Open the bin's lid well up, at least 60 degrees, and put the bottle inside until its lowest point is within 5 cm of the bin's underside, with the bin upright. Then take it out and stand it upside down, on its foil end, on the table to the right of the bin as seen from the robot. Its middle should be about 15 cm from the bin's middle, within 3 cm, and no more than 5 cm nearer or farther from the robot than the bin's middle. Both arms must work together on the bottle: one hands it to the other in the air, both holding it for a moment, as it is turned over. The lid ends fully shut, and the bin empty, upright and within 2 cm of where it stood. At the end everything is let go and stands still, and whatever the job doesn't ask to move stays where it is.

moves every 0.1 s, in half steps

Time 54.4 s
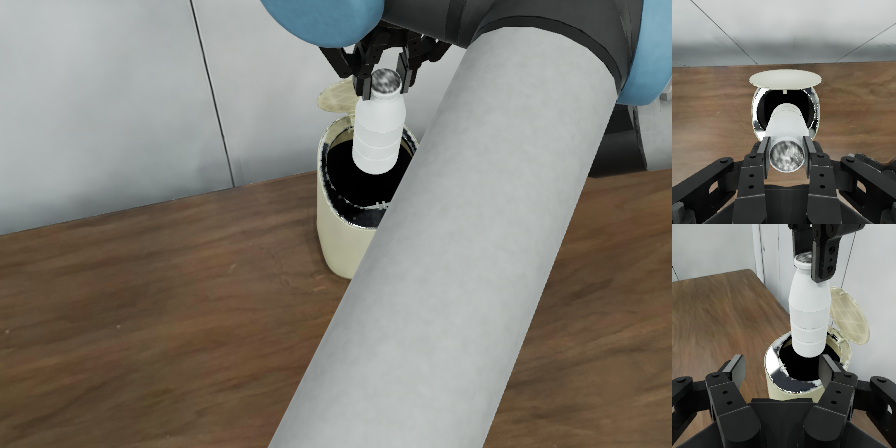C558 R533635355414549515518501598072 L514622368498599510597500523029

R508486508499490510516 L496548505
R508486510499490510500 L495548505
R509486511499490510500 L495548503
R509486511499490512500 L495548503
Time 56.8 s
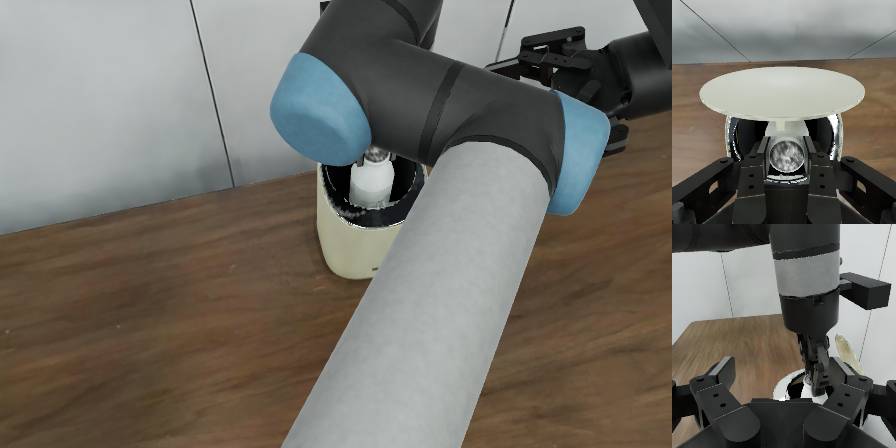C558 R538623360404525489490504599082 L514653371498599511597500523029

R510488509497490512500 L495482496
R510488509499490512500 L495470495
R510488509499490510500 L497460495
R510488509499490510500 L497452495
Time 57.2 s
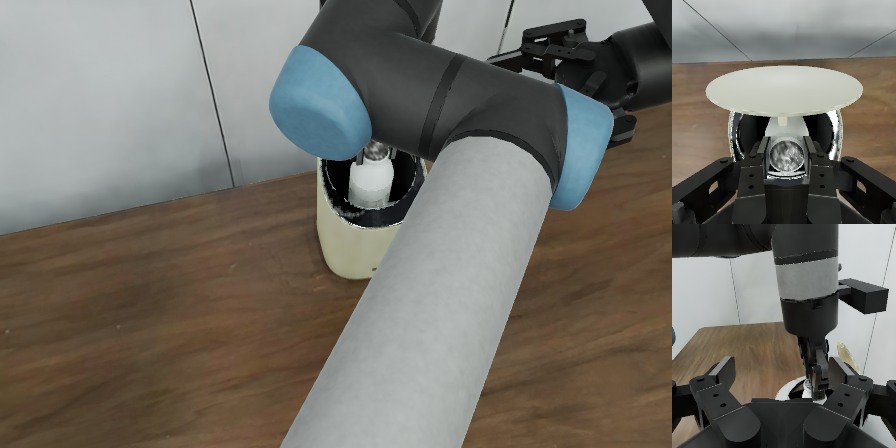C558 R539621361403521485485504599082 L513651371497599510597500523029

R510488509499488510500 L499448496
R509488511499488510500 L499444496
R509488511499488510500 L500442494
R508488508499488512500 L500442494
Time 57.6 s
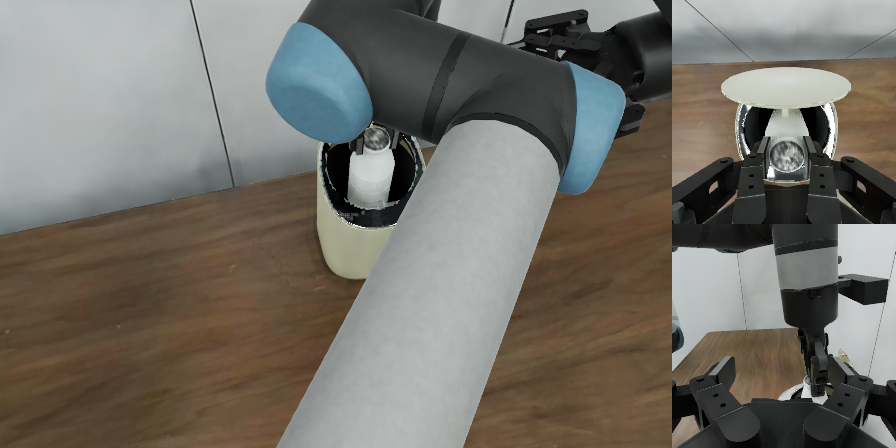C558 R540619362403517480480503598082 L513646370497599510597500523029

R508488508497488510500 L500442494
R508488508497488510500 L500442494
R508488508497488510500 L502444494
R508488508499490510500 L502444494
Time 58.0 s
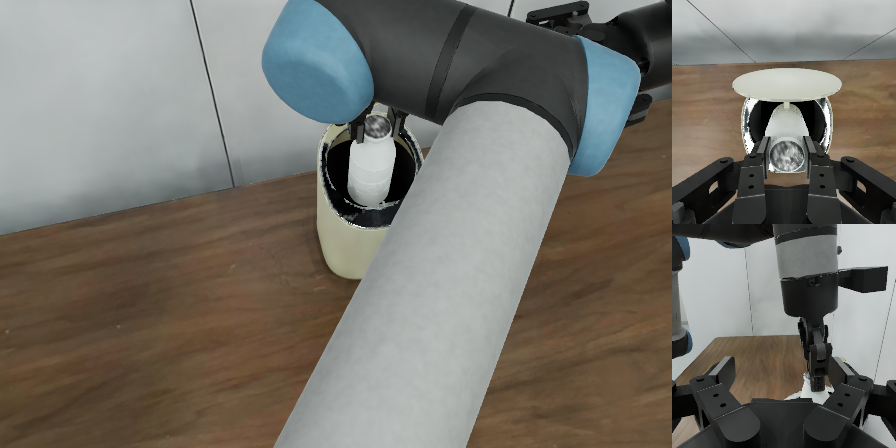C558 R541617362404513475476503597082 L513640370497599510597500523029

R506488508499490512500 L502444492
R506488508499490512500 L502442492
R506488508499488512500 L502442492
R506488508499488510500 L502442494
